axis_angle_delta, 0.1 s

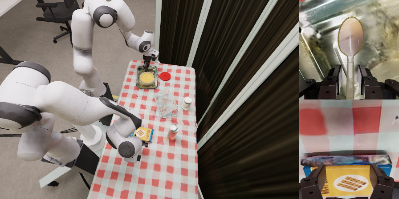R 432 -123 69, 1 42 -91, -100 1 0, 55. L 352 527 26, -3 -21 -98, -16 -96 21, 22. Camera 554 -424 1023, -10 54 -83, 98 19 0

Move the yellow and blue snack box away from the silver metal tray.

right position: 0.0 0.0 0.0; rotation: -0.89 0.14 0.44 0.1
left position: 0.0 0.0 0.1; gripper: 2.2
